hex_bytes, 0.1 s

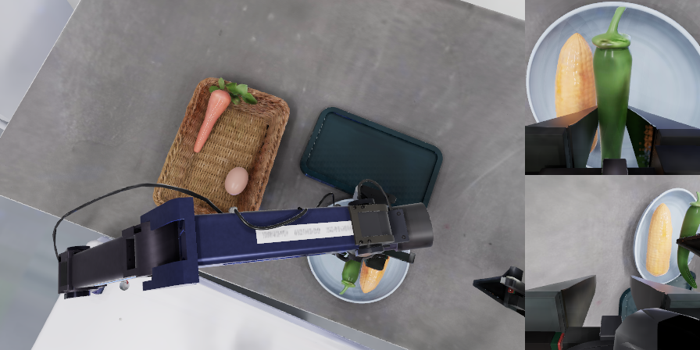R 363 660 -26, -48 86 18, -80 -52 30, 34. L 170 723 39, 17 98 -7, -93 19 32, 23. Camera 776, -1 97 24, 100 1 0

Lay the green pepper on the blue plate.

8008008008008008009C67FC810844800800800CF9
